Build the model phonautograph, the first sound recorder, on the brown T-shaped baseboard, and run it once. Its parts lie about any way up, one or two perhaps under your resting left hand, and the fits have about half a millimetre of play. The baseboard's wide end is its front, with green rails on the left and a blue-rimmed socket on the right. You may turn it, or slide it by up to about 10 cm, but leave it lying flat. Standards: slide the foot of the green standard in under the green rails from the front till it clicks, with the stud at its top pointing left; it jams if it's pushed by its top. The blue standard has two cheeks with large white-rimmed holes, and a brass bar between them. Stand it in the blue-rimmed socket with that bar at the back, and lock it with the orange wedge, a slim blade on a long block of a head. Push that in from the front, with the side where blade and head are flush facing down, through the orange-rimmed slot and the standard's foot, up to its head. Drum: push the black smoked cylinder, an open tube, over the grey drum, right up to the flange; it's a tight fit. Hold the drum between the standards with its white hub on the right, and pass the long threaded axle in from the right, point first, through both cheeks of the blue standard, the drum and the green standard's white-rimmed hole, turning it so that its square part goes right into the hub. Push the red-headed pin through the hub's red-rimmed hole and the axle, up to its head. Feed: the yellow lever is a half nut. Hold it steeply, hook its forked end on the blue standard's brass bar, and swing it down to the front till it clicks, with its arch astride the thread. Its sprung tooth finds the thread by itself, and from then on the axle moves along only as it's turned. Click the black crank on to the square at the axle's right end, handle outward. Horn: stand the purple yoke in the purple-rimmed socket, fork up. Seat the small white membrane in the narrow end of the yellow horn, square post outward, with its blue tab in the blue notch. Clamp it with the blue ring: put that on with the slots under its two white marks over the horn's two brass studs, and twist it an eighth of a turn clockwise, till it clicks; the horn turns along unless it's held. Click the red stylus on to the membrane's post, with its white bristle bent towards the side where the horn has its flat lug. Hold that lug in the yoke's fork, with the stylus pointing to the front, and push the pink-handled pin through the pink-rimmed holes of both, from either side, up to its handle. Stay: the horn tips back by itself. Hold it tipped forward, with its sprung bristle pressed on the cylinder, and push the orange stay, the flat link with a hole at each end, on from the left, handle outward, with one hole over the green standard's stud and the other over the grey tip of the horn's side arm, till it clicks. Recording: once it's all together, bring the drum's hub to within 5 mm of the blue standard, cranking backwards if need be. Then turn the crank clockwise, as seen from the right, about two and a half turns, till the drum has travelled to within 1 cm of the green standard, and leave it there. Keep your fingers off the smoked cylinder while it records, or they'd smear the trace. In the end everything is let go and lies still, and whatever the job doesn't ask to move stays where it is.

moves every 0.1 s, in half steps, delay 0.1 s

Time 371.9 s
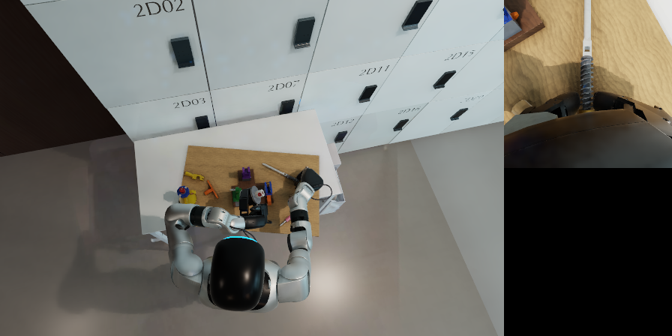C569 R554789347457587524546499589013e548746282 L507748319497524597549585480056e453730299

R552470517509476491490 L538550490469518518490
R564472516512468490490 L536558509470520525490
R556472514512462493490 L524560528476518531490
R544470506515460496490 L500550554486514538490e522438519
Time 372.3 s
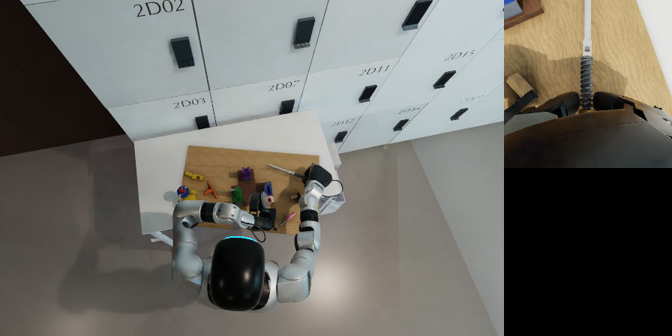C569 R563785349458588522533493594013e553744281 L514756318504541591536585460056e459728301

R542466501514462498490 L487538567494512539490e522424519
R524474501513474502490 L480526555497506530490
R523472494513474502490 L471522550492498525490
R527464486515470501490 L465512554491496527490
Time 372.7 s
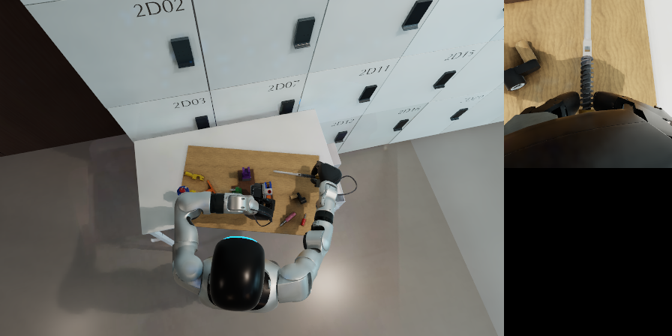C569 R569781349455588517512487598013e560739281 L513761327502545589515588455056e463717304

R528460476517466502490 L463512549487492522490
R514464467517462506490 L464524532480488517490
R500484469512474508490 L479532512485490508490
R488506474505488512490 L491528509494496504490e515492501
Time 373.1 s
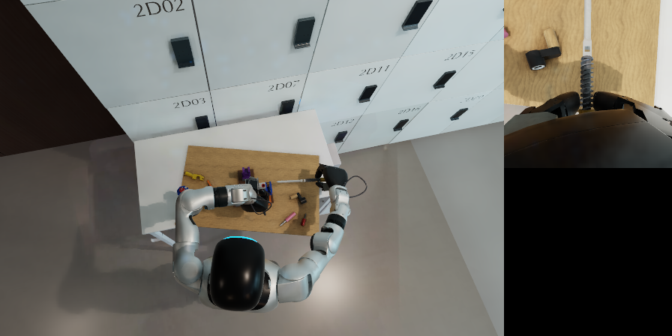C569 R572778344452587513491481598013e564737279 L507764334492553585506585448056e465712305

R488506488503498508490 L497530505e513492500
R495492502504500506490 L498534504
R505486507505504503490 L496536503
R509488504505504503490 L497532505
